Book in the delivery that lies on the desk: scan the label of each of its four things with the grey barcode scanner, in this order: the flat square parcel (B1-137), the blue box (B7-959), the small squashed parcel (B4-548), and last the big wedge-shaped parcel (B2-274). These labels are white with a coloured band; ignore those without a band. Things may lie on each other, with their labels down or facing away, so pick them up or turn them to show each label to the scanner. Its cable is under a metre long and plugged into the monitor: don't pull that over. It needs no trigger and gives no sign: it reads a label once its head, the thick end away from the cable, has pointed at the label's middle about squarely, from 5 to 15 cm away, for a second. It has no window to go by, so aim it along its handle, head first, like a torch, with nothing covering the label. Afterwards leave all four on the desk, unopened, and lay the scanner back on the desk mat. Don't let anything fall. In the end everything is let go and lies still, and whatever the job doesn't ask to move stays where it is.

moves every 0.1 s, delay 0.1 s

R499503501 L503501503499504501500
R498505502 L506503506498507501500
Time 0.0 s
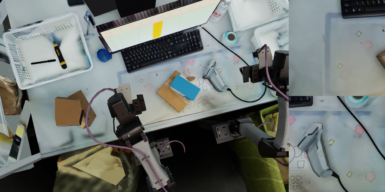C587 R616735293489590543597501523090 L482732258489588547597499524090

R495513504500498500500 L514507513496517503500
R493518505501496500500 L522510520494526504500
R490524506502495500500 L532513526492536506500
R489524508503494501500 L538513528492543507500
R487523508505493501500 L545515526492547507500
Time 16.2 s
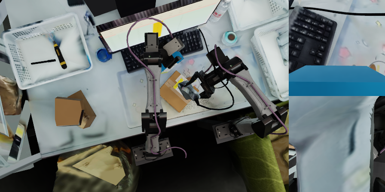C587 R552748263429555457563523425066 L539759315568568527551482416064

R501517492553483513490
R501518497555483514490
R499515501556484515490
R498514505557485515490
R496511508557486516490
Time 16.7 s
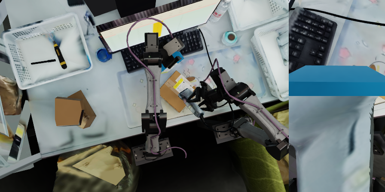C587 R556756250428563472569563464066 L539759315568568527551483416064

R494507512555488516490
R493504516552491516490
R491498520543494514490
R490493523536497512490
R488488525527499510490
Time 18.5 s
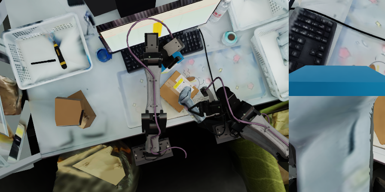C587 R558762247421561491560579512066 L539759315568568527551482416064

R491488518512502505490
R492488517511502506490
R492488516511502506490
R492489515511502505490
R492489515510502505490
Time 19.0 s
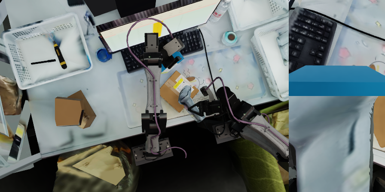C587 R558762248421561493559579514066 L539759315568568527551482416064

R492490515510501505490
R492490514509501505490
R492490514509501505490
R493490514509501505490
R492490514509501505490
R493490514509501505490
R493490514509501505490
R493490514509502505490
R492490514509501505490
R493490514509502505490
R493490514509502505490
R492490514509502505490
R492490514509502505490
R493490514509502505490
R493490514509502505490
R493490514509501505490
R493490514509502505490
R493490514509502505490
R493490514509502505490
R493490514509501505490
R493490514509501505490
R493491513508501504490
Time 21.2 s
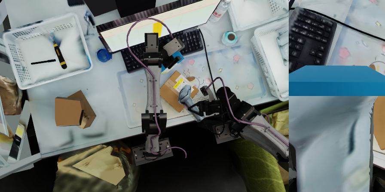C587 R557761248420560494559579515066 L539759315568568527551482416064

R494492512507501504490
R494492512507502504490
R494492512507502504490
R494492512507501504490
R494492511507501504490
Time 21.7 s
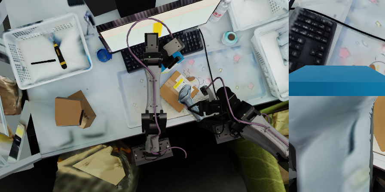C587 R557761249420560495559579516066 L539759315568568527551482416064

R494492511507501504490
R494492511507501504490
R494492511507501504490
R494492511507501504490
R495493510506501503490
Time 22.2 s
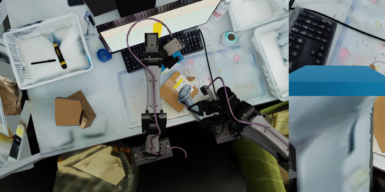C587 R557760249419559496558580517066 L539759315568568527551482416064

R496495508504501502490
R498496505503501501490
R498497504
R498498503
R498497503
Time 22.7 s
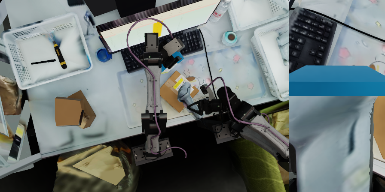C587 R556760251419558498557580519066 L539759315568568527551482416064

R498497503
R499497503
R498497502
R498497502
R498497502
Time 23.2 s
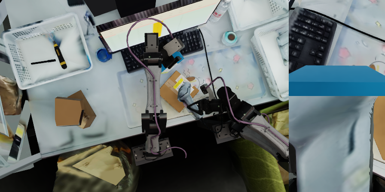C587 R556760251419558499557580519066 L539759315568568527551482416064

R499498504502500502490 L495503496
R500499506503500502490 L490506493500500501490
R501500508504500502490 L477513481499500503490
R502502509504500502490 L464514474501499505490
R503503509505500502490 L454518461502499507490
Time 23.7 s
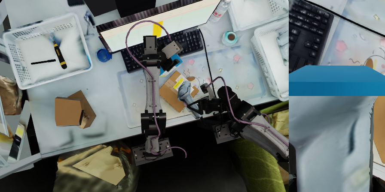C587 R556760253418558501556580521066 L535764309567570524552478417064

R503503508505500502490 L450521454503499508490
R503503508505499502490 L455526447503500510490
R503501508506499502490 L459530444503501511490
R503500508506499503490 L466533440501502513490
R502501507506499503490 L470534437499503514490
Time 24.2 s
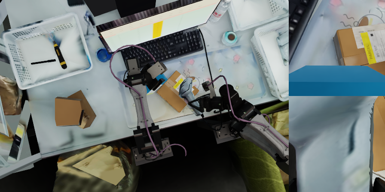C587 R558762256418557505556579525066 L518774285562574526557481420064

R502501506506499503490 L475534434497503516490
R502500506506498502490 L478534431494503518490
R502498504505498502490 L479531430489503526490
R501498502503498502490 L477528430485503533490
R500498500502498502490 L475526442485502533490
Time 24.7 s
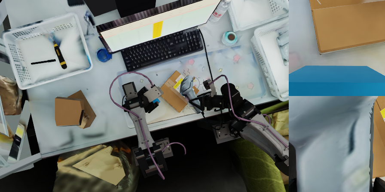C587 R559762258417556508556578528066 L512785259544587521559489420064

L475527451484501530490
L479529467486500522490
L483529479489499515490
L488528487492499510490
L490527493495500507490
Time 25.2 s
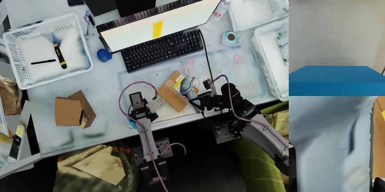C587 R559762258417555508555578529066 L508794247523597512560495420064

L492527494495500506490
L494526494495500505490
L494521493495500504490
L495516493495500504490
L495512493494500504490
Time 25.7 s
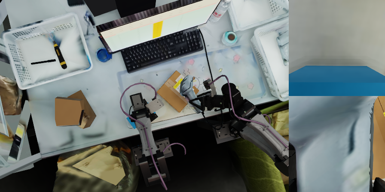C587 R559762258416554508554579530066 L507799247522597512560496420064

L495512491494500504490
L495512491494501503526
L496512490494501503526
L496512490493501503521
L496511489493501503500
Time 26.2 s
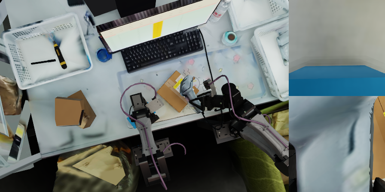C587 R559762258416554508554579530066 L507799248522597513561497421088

L496511489493501503500
L496510489493501503500
L496510488492501503500
L497510487492501503500
L497510487492501503500
L496510488492501503500
L496506488492501503500
L495503488492501503500
L492492487492501503500
L489480488493501503500
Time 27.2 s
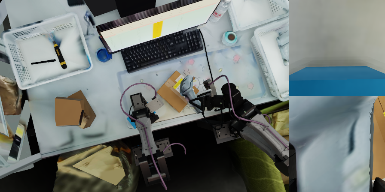C587 R559762258416554508554579530066 L507799247522597512561497421088

L475469493498501511500
L462464496503501519500
L448465497506500530500
L437467500508498538500
L430465503509495543500
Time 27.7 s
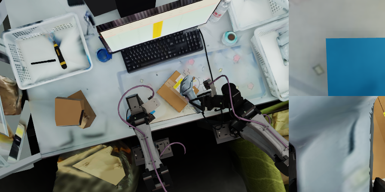C587 R559762258416554508554579530066 L496784250501597526560520422088

L426462508511491546500
L423458512512487547500
L422455514513484547500
L422456514513479545500
L422455514514476545500
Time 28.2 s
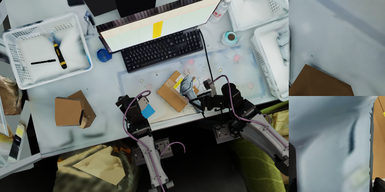C587 R559762258416554508554579530066 L473768255452577542547563437088

L428459514515474541500
L434464514515472538500
L443472511515472533500
L450477508516472531500
L458482501517472527500
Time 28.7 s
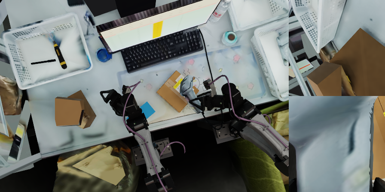C587 R559762258416554508554579530066 L453760263418544536529587460088

L464486497518472525500
L471489490519472523500
L475492485520473521500
L479496479519473518500
L481498475519474516500
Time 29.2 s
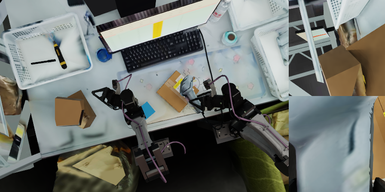C587 R559762258416554508554579530066 L443762264404519520515597481088

L479503474516477513500
L477509474513480510500
L480509479509485507500
L485507484506489505500
L491503488504492504500
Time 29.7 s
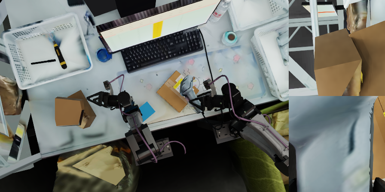C587 R559762258416554508554579530066 L436765259400507507507600496088

L495503489502493503500
L497505491501494501500
L498506491500494501500
L498508491499494500500
L498508491499494500500
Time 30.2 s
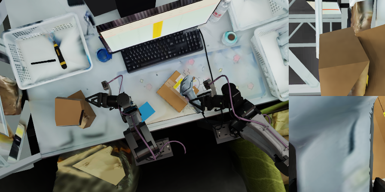C587 R559762258416554508554579530066 L435763259400504506504600500089

L498509491498494500500
L498510490498494499500
L498510490498494499500
L498510491498494499500
L498510490498494499500
L498510490498494499500
L498510490498494499500
L498510490498494499500
L498510490498494499500
L498510491498494499500
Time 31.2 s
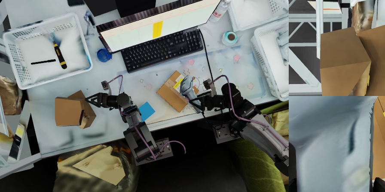C587 R559762258416554508554579530066 L435764258400505504505600499089

L499507493498495500500
L500503495500497500500
L500500497
L500500498
L500500498
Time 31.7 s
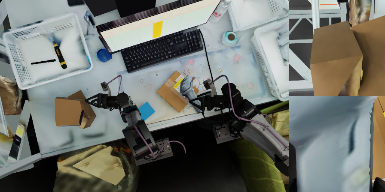C587 R559762258416554508554579530066 L434766257400505502505600498089

L500499498
L500499498
L500500498
L500500498
L498500498
L496499498
L489499499
L483499500
L477499502
L473497506
L474497507
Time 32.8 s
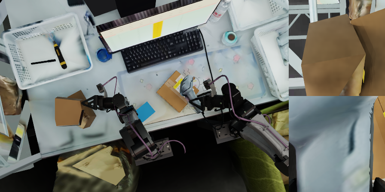C587 R559762258416554508554579530066 L428767254400506498506600498089

L477497508500503501500
L483498507500503501500
L488498508499503501500
L493497508500503501500
L495496507
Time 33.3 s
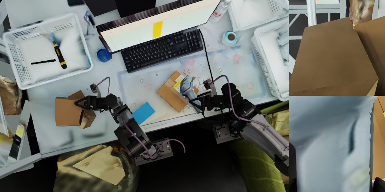C587 R559762258416554508554579530066 L422767254400506499506600498089

L496496506
L497496505
L497496505500501501460
L497496505500501501460
L497496505500501501460
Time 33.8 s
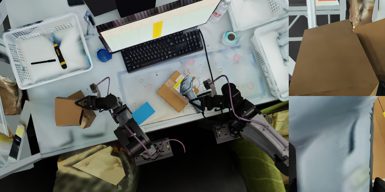C587 R559762258416554508554579530066 L421766255400505500505600500057

L498499504499501500460
L498499503499501500460
L498498503499501500460
L498498503499501500460
L498498503
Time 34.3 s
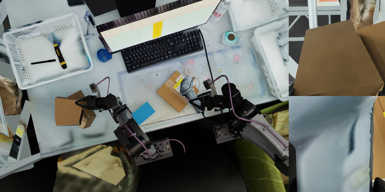C587 R559762258416554508554579530066 L421767255400505500505600499056

L498498503
L498498503
L498498503
L498498503
L499499503
L500499502
hold
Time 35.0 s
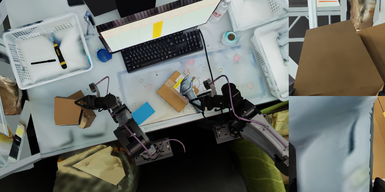C587 R559762258416554508554579530066 L421766255400505500505600498056

L501496502
L501493502
L502483503
L503473503
L508462509501505499490
L512451516503509499490
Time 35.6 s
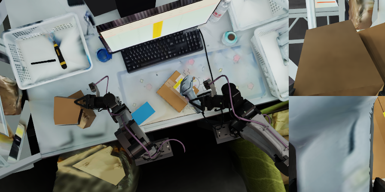C587 R559762258416554508554579530066 L421765256400509501509599494056

L519449526505515496490
L526453536506521493490
L536466539505526487490
L542476538504529483490
L551484536504530479490
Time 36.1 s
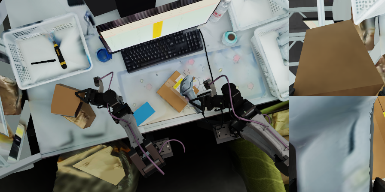C587 R559762258416554508554579530066 L431749268407522530521598492056

L557487534504531476490
L565490532504531472490
L570492529504531469490
L575493524503529465490
L579494520502528463490
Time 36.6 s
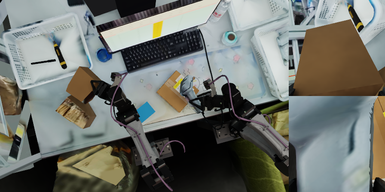C587 R559762258416554508554579530066 L451748279435549558547586480056

R496502498502497499490 L582494515500525460490
R493503496503494499490 L583492510499523459490
R482508491507485500490 L583490507497520458490
R472511487511476500490 L582490506495519457490
R465511482515469503490 L575492505493516458490
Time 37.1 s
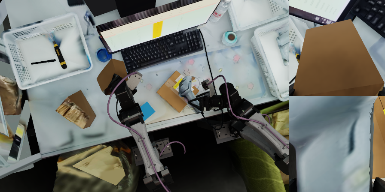C587 R556766256418557501554576535066 L479746284485572567574554460056

R462508479518466506490 L569494502492514460490
R467497484518471509490 L554493499493510469490
R472490489516477511490 L542491498496507477490
R480484496512485511490 L528490499499504485490
R484483499509490510490 L518490501501503491490
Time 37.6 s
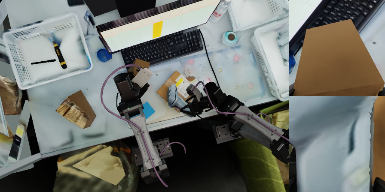C587 R548773250421558484541571557066 L495747284519578559583520447056

R487484499507493508490 L512490503502502495490
R488485499505494507490 L509490504503502497490
R489486499504494506490 L508490504504502498490
R490486500504495506490 L508490505504502498490
R490486499504495506490 L508490505504502498490
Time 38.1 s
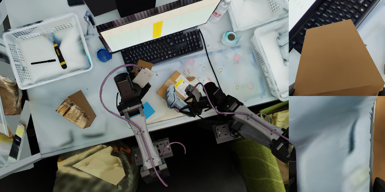C587 R548773250420557484538570560066 L497747284521579558583517447056

R490487499504495506490 L508489505504502498490
R490487499504495506490 L507490505504502499490
R490487499504495506490 L507490505504502499490
R490487499503495506490 L507490505504502499490
R490487499503495506490 L507490505504502499490
R491488500503496505490 L507490505504502499490
R493490499503497504490 L507490504504501499490
R493491499502497504490 L504492504503501499490
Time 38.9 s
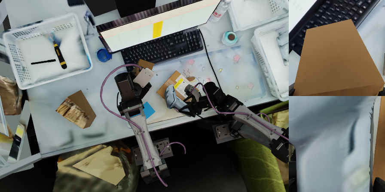C587 R547772250419556483536570561066 L498746284523578559583516446056

R494491500502497504490 L502494503
R494491500502497504490 L500494502
R494491500502497504490 L500495502
R494491500502497504490 L500496502
R494492500502497503490 L500496502
R494492501502498503490 L500497501
R494492501502498503490 L500497501
R494492500502498503490 L500497501
R494492500502498503490 L500497501
R494492500502498503490 L500497501
R494492501502498503490 L500497501
R494492501502498503490 L500497501
R495493501502498503490 L500497501
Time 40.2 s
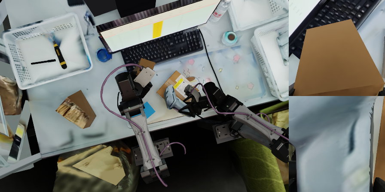C587 R546771250419555483535570562066 L499745285524577559583516446056

R496494500502498503490 L500498501
R496495500501498503490 L500498501
R496495500501498503490 L500498501
R496495500501498502490
R496496500501498502490
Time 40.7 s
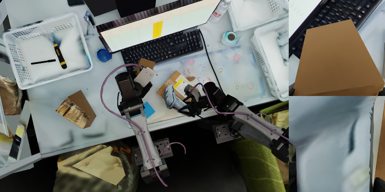C587 R546770250418555483534570562066 L498745285523577560583516446056

R497496500
R497496500
R497495500501498502490
R497495500
R497495499
R497495500
R497495500
R497495500
R497495499
R497495500
R497496500
R497497499
R497497499
R498497500
R498497500
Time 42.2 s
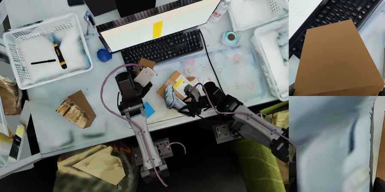C587 R546770250418555482533570563066 L498744285523577560583517446056

R498497499
R498497500
R498497500
R498497500
R498498500
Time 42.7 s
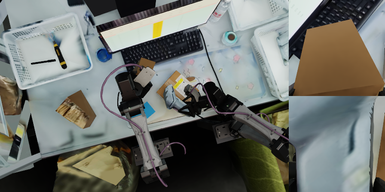C587 R546770250418555482533570563066 L499744285523576560583517446056

R498498500
R498498500
R498498500 L498506500496500500490
R498498500 L497513500492500501490
R498498500 L495528500481501502490
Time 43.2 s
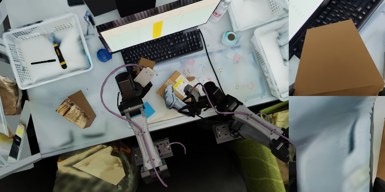C587 R545770250418554482533570563066 L498743285523576561583518446056

R498498500 L492548500470502502490
R499498500 L490567495458504503490
L489576485451506505490
L491573474450507505490
L493566466451509505490
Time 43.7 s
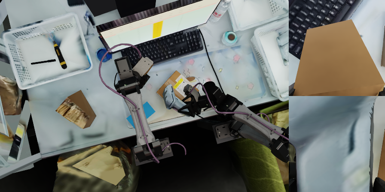C587 R545769250418554482532570564066 L496760292523593528579498439056

L494553461458508504490
L495544461464507503490
L497536464471505502490
L498531467475503500490
L499531471478502500490
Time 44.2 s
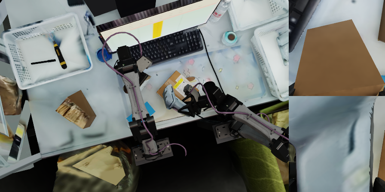C587 R545769250418554482532570564066 L494774288521598500576483437056

L500532473479502499490
L500531474479502499490
L501531473479502499490
L500526474481502499490
L500521474483502500490
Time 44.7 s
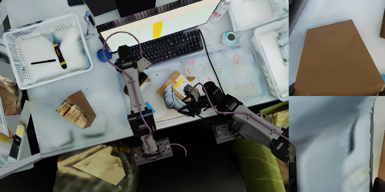C587 R545769250418554482532570564066 L494781288522597492575477438056

L500516474484502500490
L500514474484502500490
L500514474484502500534
L500515474484502500534
L500514474485502499528
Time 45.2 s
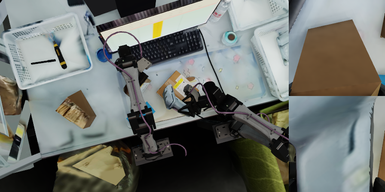C587 R545769250418554482532570564066 L494781288522597492575478438088

L500515474484502499500
L501515474484502499500
L501515474484501499500
L501516473484501499500
L501516473484501499500
